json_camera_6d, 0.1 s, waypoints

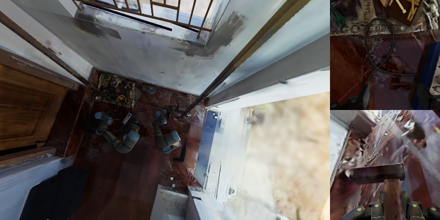R 138 -19 1604, 79 -24 57, -19 79 58, 30. L -738 49 1472, 4 -5 100, 97 25 -3, 78. Camera 1670, 0 -11 -99
{"right": {"position": [0.138, -0.019, 1.604], "rotation": [0.588, 0.565, -0.579, -0.186, 0.791, 0.583], "gripper": 0.030}, "left": {"position": [-0.738, 0.049, 1.472], "rotation": [0.247, -0.967, -0.061, 0.968, 0.249, -0.030], "gripper": 0.078}}

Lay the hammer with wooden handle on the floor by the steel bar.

{"right": {"position": [0.188, -0.094, 1.648], "rotation": [0.580, 0.581, -0.572, -0.192, 0.779, 0.596], "gripper": 0.000}, "left": {"position": [-0.738, 0.049, 1.472], "rotation": [0.241, -0.968, -0.064, 0.970, 0.243, -0.029], "gripper": 0.078}}
